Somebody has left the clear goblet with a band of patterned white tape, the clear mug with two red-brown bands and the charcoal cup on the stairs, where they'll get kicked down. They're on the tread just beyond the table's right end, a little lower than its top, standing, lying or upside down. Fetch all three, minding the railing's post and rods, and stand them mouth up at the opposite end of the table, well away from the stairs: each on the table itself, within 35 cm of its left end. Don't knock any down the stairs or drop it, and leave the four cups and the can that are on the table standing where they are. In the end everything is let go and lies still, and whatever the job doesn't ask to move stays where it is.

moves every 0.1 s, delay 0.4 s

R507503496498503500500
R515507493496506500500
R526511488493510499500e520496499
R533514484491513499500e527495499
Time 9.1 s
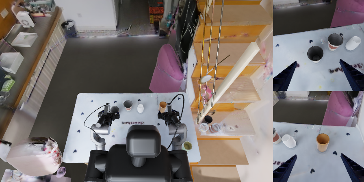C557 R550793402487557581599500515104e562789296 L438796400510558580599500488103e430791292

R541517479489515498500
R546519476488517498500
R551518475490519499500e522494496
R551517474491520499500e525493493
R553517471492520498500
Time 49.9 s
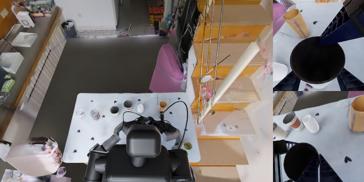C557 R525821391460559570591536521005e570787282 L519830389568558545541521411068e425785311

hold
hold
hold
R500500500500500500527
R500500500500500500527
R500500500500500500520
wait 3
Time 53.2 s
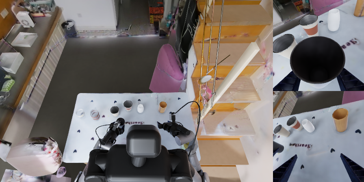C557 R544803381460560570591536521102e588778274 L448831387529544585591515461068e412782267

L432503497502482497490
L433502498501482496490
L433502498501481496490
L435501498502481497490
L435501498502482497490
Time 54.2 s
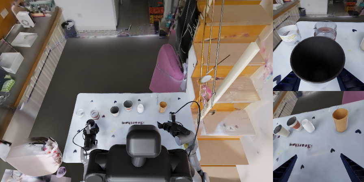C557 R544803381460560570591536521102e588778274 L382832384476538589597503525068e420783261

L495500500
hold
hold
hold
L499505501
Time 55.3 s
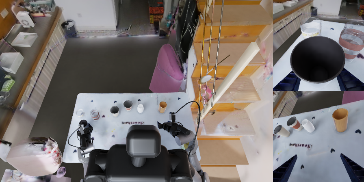C557 R544803381460560570591536521102e588778274 L371836384466537586593500536068e421785266

L501502501
hold
hold
L500500500501500500537
L500500500501500500537
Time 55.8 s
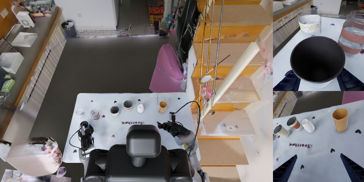C557 R544803381460560570591536521102e588778274 L371841384466538586593501536068e420786268

L501501500500501500531
L500500500500501500511
hold
hold
hold
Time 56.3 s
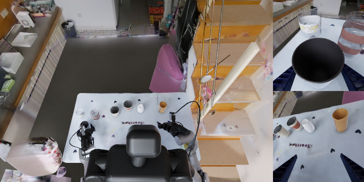C557 R544803381460560570591536521102e588778274 L371841384467537587593500536102e420786268

hold
L502496495
L504491490
L507484483
L507480479
L507478478
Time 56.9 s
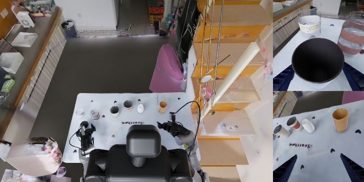C557 R544803381460560570591536521102e588778274 L372841383467537587594500535103e420785266

L508478478
L506482483
L504487487
L502493494
L501497498
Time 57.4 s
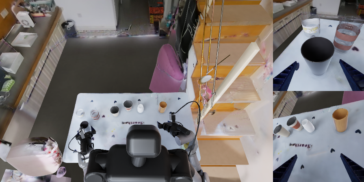C557 R544803381460560570591536521102e588778274 L376832373467537587594500535103e423782256

hold
hold
hold
hold
hold
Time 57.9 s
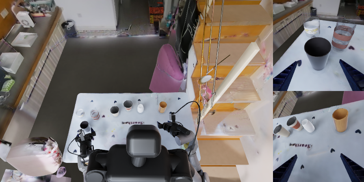C557 R544803381460560570591536521102e588778274 L377829370467537587594500535103e425780251

hold
hold
hold
hold
hold
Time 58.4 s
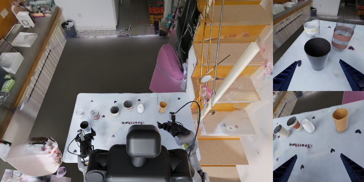C557 R544803381460560570591536521102e588778274 L377829370467537587594500535103e425780251

hold
hold
hold
hold
hold
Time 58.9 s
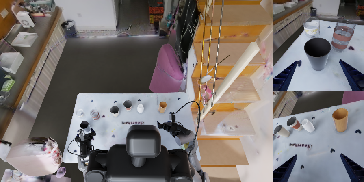C557 R544803381460560570591536521102e588778274 L377829370467537587594500535103e425780251

done
